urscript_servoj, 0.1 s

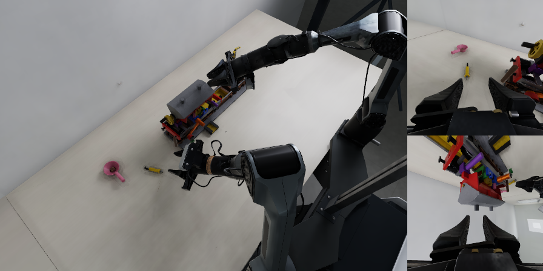R joints 22 107 -69 94 21 77, 457 -43 203, 62 62 -48, -69 72 3, 29. L joints -37 120 -43 -70 -53 12, 397 209 60, 82 34 -46, 43 -90 11, 56. Camera 103 413 797, 34 -40 -85, -76 -65 0
servoj([0.3823, 1.8705, -1.2121, 1.6337, 0.3631, 1.3369]) # right
rq_move(180) # right
servoj([-0.6453, 2.1010, -0.7476, -1.2292, -0.9306, 0.2083]) # left
rq_move(113) # left

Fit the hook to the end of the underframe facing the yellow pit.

rq_move(178) # right
servoj([-0.6581, 2.1479, -0.7413, -1.2673, -0.9684, 0.2280]) # left
rq_move(112) # left
